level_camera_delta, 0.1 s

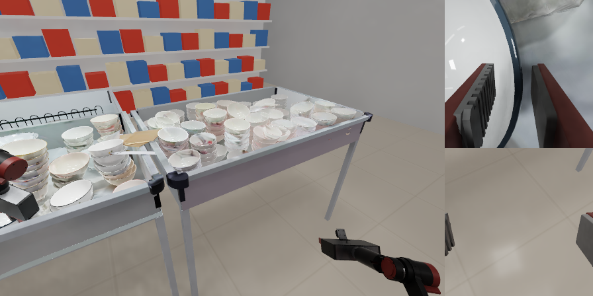R 408 697 514, 1 67 75, 100 1 -3, 70. L -641 523 466, -32 93 20, 92 35 -16, 21. Base. Camera 582, 0 50 87, 100 0 0

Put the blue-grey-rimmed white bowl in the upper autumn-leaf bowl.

R500500500 L499499501500501501479
